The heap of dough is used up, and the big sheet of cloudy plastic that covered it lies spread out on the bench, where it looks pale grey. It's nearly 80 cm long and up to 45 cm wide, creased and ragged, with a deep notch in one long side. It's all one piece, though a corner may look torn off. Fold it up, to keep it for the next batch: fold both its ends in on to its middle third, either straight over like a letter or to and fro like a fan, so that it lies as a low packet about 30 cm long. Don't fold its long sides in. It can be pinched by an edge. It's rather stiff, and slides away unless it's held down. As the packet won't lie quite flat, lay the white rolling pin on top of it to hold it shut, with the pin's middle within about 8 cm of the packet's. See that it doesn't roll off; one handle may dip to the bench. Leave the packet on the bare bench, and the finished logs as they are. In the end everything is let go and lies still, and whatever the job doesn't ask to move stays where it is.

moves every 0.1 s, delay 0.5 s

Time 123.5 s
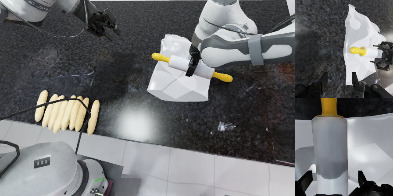C564 R529669368484599504463498407088e601551278 L452625386556582491581443488050e415514285

hold
hold
hold
hold
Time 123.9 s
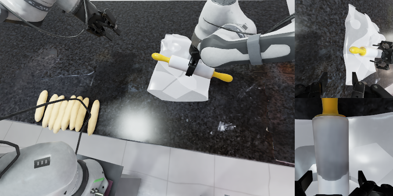C564 R529669369484599505463499407088e601552278 L452625386556582491581443488050e415514285

hold
R501500499500500499460
R501500499500500499460
R500500499500500500460
R500500499500500500460
R500500499500500500460
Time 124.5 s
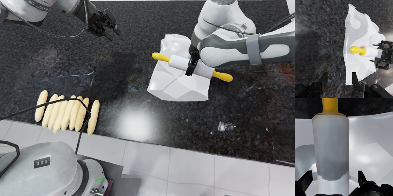C564 R529669370485599505463499407088e601552279 L452625386556582491581443488050e415514285

R500500498500500500460
R500500498500500500460
R500500498500500500460
hold
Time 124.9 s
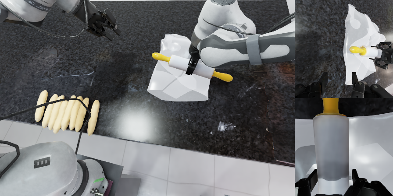C564 R529669370485599505464499407064e601552279 L452625386556582491581443488050e415514285

hold
hold
hold
hold
